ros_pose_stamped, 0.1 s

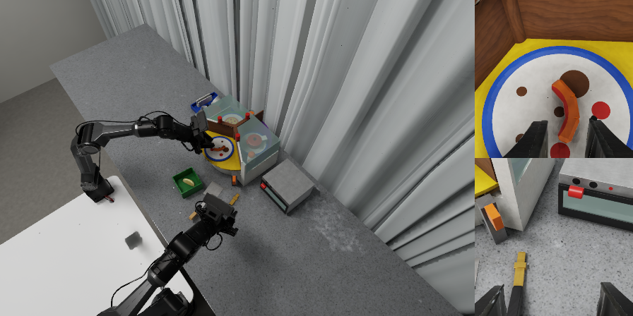R 307 -229 207, 77 24 -59, 30 -96 -1, 49. L 443 51 162, 62 -31 -72, -45 -89 0, 24. Camera 111 -516 1065, 34 41 -84, 77 -64 0
right_pose: {position: {x: 0.3074, y: -0.2286, z: 0.2068}, orientation: {x: -0.883, y: -0.132, z: -0.445, w: 0.071}}
right_gripper: {position: 0.0488}
left_pose: {position: {x: 0.4432, y: 0.0514, z: 0.1619}, orientation: {x: 0.902, y: -0.215, z: 0.365, w: 0.086}}
left_gripper: {position: 0.0240}

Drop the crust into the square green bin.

right_pose: {position: {x: 0.3073, y: -0.2287, z: 0.2067}, orientation: {x: -0.883, y: -0.131, z: -0.445, w: 0.071}}
right_gripper: {position: 0.0496}
left_pose: {position: {x: 0.4551, y: 0.0442, z: 0.1431}, orientation: {x: 0.904, y: -0.207, z: 0.365, w: 0.082}}
left_gripper: {position: 0.0235}
